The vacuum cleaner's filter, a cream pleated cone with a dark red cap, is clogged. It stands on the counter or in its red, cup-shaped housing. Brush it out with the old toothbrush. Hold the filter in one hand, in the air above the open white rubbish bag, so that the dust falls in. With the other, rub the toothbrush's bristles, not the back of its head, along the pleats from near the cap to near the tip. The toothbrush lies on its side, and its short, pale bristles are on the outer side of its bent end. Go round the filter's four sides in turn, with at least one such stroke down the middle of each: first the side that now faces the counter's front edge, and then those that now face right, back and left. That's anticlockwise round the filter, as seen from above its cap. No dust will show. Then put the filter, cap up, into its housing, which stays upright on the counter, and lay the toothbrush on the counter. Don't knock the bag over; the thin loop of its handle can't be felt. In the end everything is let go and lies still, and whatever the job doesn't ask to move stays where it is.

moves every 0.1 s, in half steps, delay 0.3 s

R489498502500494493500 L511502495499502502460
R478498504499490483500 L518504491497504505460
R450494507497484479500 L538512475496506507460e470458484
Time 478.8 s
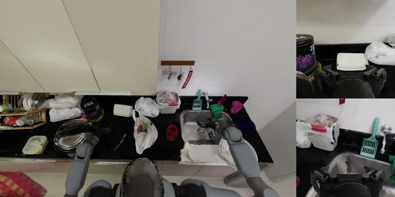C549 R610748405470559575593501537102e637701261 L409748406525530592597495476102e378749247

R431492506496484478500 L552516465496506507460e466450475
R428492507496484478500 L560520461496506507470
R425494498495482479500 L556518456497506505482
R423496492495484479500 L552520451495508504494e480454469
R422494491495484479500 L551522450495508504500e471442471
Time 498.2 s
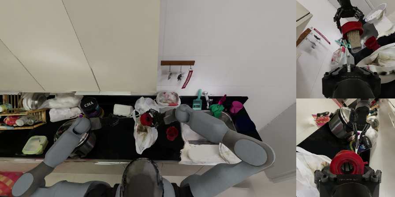C549 R494703381424559527471432567091e600625294 L461707389581537545507571430010e354690276

R503504502
hold
hold
hold
hold
L507500486501496503491
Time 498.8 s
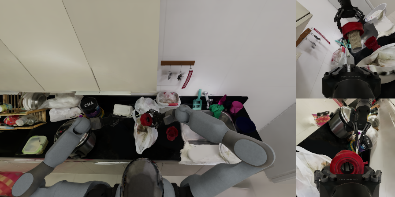C549 R494704381424559527471432567091e600625294 L461707389581537545507571430010e354690276

L515498474499494504491
L519494472
L517498482
L496510495
L484518499
L474528502
L471532504
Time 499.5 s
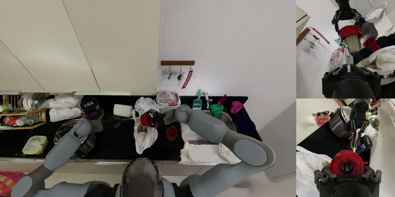C549 R494704381424559527471432567091e600625294 L463707385580538547507571430010e353692273

L468534505
L468534505
L469536503
L469536503
L473520511
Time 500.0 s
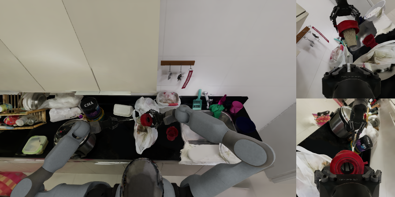C549 R494705381424559527471432567091e600625294 L457713386580538547507571430010e353693271

L478504519
R499498502465526513490 L494486516
R499500497431554524490 L505476511
R501506498424558524490 L516470506
R502508494433550520490 L518474502
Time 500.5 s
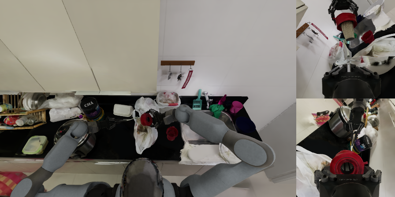C549 R494703381424559528480438576091e600625294 L453715388580539547507570429010e353693271

R502508497452536514490 L516480498
R501506496458532513490e511512505 L515484496
R501504496457532514490e513512506 L513486494
R497502493461528515490 L513488494
R498504496465526513490 L511490498
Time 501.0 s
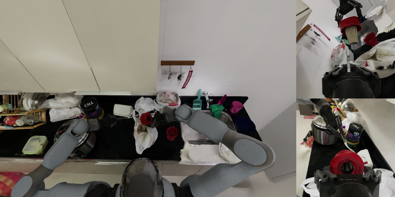C549 R495704381426561528527488596091e600626295 L456710389579539547507570429010e353692273

R498504496478516507490 L508492498
R499506494463526512490 L508492498
R499506494441544520490 L509492497
R501508496451538515490 L509492497
R502508494479516505490 L504494498
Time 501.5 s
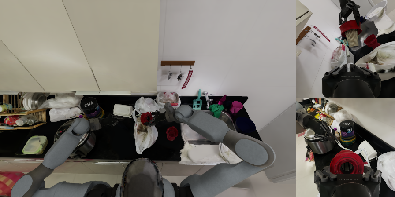C549 R494704380425560528549522584091e602627295 L459708388579539547507570429010e353691274

R499504494
R501504496
R499502497
R498502496
R498502496
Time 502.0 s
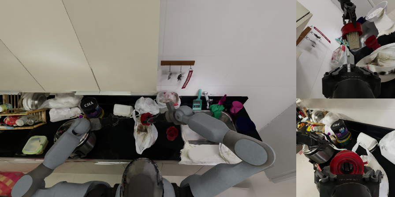C549 R494705380426561527560542568091e601626295 L460707388580539547507571430010e354690275

R499502497
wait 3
L511500502505504503491
L521500504508508506491
L522500500505506503491
Re485488497 L513504494
Re483486496 L486524500
L468540505
L458546513
L467536509
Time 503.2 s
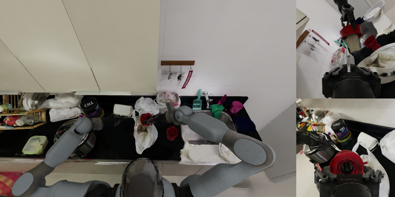C549 R494705379426561527560542568091e600625294 L463707387581538545502574433010e354690276

L474528507
Re483488496 L478526504
Re482486495 L481524504
L483522503
L491514503
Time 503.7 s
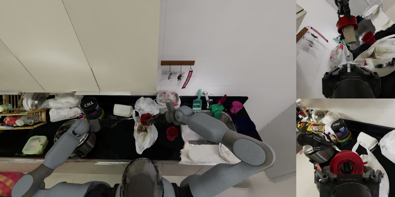C549 R494705379425561527559543568091e599624294 L456714389580538545503574432010e353691274

L493506507
L492500509
L491496511
L491494513
Re487490498 L495494511
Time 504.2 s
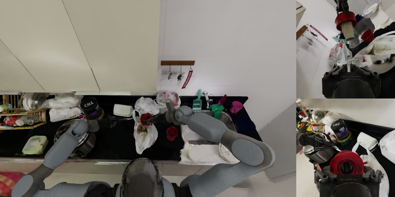C549 R494705380426561527560542568091e597623294 L454716390580539545503573432010e353692274

Re487490498 L497498505
hold
hold
hold
R512502501499496490490 L494514506492494497491
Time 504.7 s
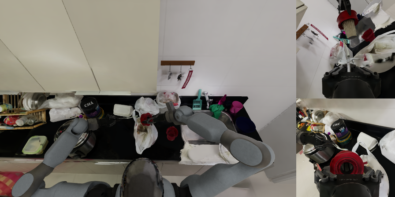C549 R494705380426561527560542568091e595621293 L453715392580539545503573432010e353691275

R523504501501494481490 L489528509486490496491
R544512510503494478490 L480550501480486494491
R560524514501492477490 L475562490477484494491
R561526517500494478490e462478499 L477562484479486496491
R558528517501496481490e455476499 L482558476482488495491
R565534515502496479490 L480560472483486496491
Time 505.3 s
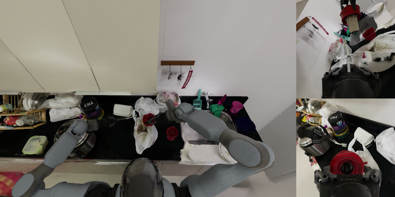C549 R502708380434572523561533572091e593620292 L449723392577542548512564424010e353692272

R568534514498496482490 L481562468482486495491
R565536510498494482490e467488509 L483560464482486495491
R565538510498494482490e457484510 L481562463483486496491
R569540508498496482490 L482562462484486494491
R567538509498496482490 L485560461483484493491
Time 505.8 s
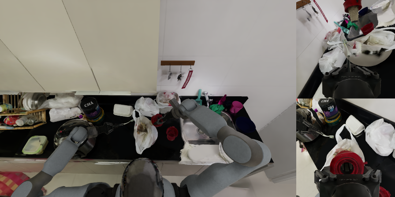C549 R518715383445581520562524575091e587617294 L443737386573546551525551418010e354696263

R565540503498494482490e470494516 L486562459482482495491
R563538504498494482490e466492518 L488558461482484495491
R567540501496494478490 L488558461480482494491
R565540500496492478490 L487558462480478494491
R547530498497494483490 L494546469483484496491
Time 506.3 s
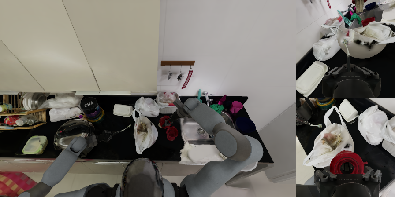C549 R534725384459590516561514578091e580615297 L438751378567551554539537416010e355699252

R541526496495496482490 L497540472484484494491
R542526495496494481490 L494536477483480493491e509514472
R537522496497494483490 L497536476484482494491e510514475
R529518496496494485490 L502522487489482495491
R525516495496494485490 L500522486486482496491
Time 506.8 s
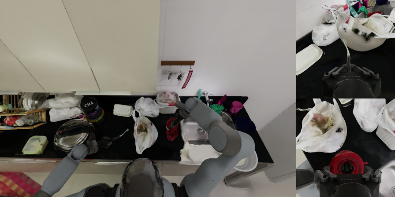C549 R547732384474596511558507581091e576615301 L434763371560556557556522420010e357700245

R522516496496496485490 L503520485486484496491
R517510497497498491490 L502516489492490497491
R515508496496496488490 L502514489492488497491
R515508496496496485490 L498516492488482497491
R513510494496494485490e484502513 L504516491487482494491
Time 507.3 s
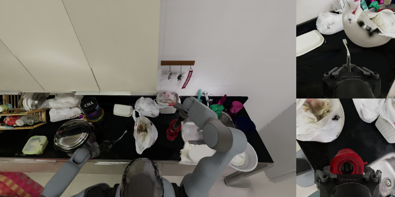C549 R552736383484598507555503583091e571615304 L433768369554560560567513427010e358702241

R509506497497496491490e497504508 L504510493492488497491
R504504498494496487490 L503510495489482495491
R506504499493494481490 L502510497486472493491
R500502500494494487490 L506508494491484496491
L509502494e498490503
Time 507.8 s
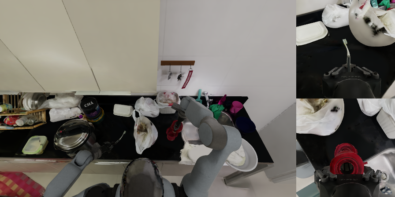C549 R556737382496600503553500585091e567615306 L432771369546564562579503438010e358703240

Re507500500 Le498490503
Re508500498
hold
hold
hold
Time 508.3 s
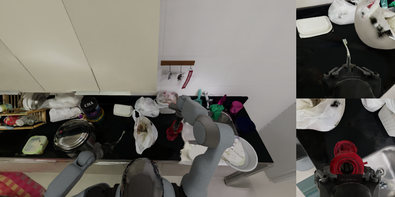C549 R556737382501600501551499586091e563615308 L432772368543566562583499444010e358702241

R482520509 L501528498
R461540519 L501556498
R465532513 L498550496
R482538505 L495532497
R492548504 L497522501
R492556497 L497526498
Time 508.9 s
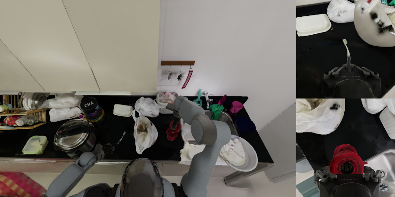C549 R551743384501600500550499586091e562618313 L433779368543565562583499444010e357701243

R493532496e515514517 L496516499
R495524497e518512512 L496514499
R498526499 L497514501
R499530494 L497516498
R498524496 L497514498
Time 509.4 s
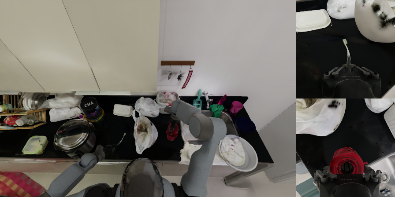C549 R549751386502600501551498586091e563621318 L433782368543565563583499444010e356700245

R498518496 L497512501
R498516496 L497512501
R498516496 L497510501
R498516496 L497510498
R497514498 L498510499
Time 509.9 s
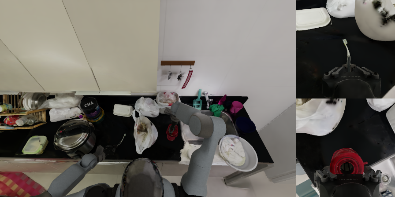C549 R550757386502600501551498586091e564623321 L433785368543565562583499444010e356700247

R497508498 L497508501
R498504499 L497504501
L496502499
L498502499
hold
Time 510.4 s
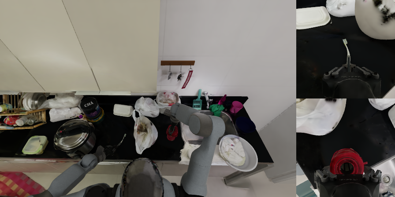C549 R550760385502600501550498586091e564624322 L433786368543565562583499444010e356699248

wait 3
R498500499500500500514 L500502500500500500522
R498500499501500498511 L500500500500500500522
R501500498501500498510 L498500499500500500518
L500500500500500500506
hold
hold
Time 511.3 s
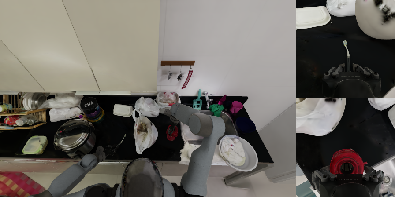C549 R549760385502600501551498586101e564624322 L433786368543565562583499444029e356700247

hold
R500474500 L500474500
R500450500 L500450500
R501430506 L505426503
R503426507 L505422503
R503454507 L505448503
R504484505 L505480503
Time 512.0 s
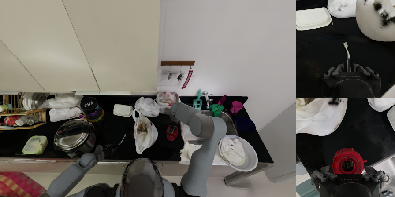C549 R549752384502600500550499586101e564622319 L432779368542566562583499444030e357701244

L504498498
hold
hold
hold
hold
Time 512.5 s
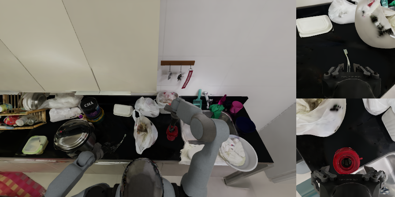C549 R549746385502600501551498586101e563619315 L432773368542566562583499444030e358702241

hold
hold
hold
hold
hold
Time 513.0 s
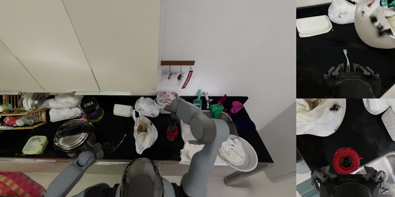C549 R549746385502600501551498586101e563619315 L432773368543566562583499444030e358702240

hold
hold
hold
hold
hold
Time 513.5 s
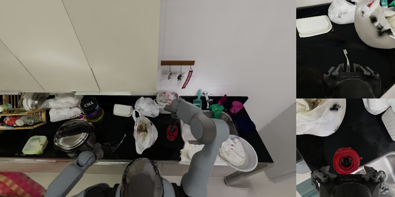C549 R549746385502600501551498586101e563619315 L432773368543566562583499444030e358702240

done
